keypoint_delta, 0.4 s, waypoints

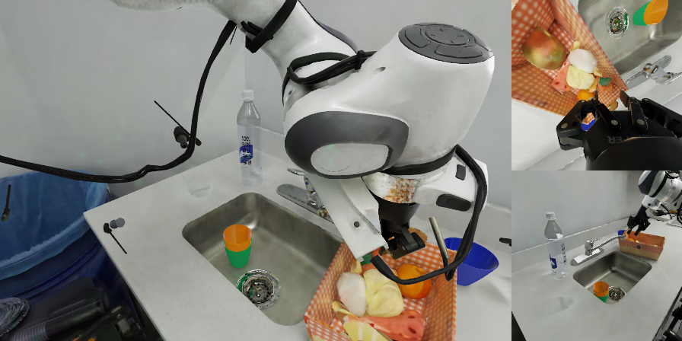R 200 336 355, 15 93 35, -28 -30 91, 53. Camera 614, -1 49 87, 100 3 0

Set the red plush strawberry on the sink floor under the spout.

R514569525503501498500498506
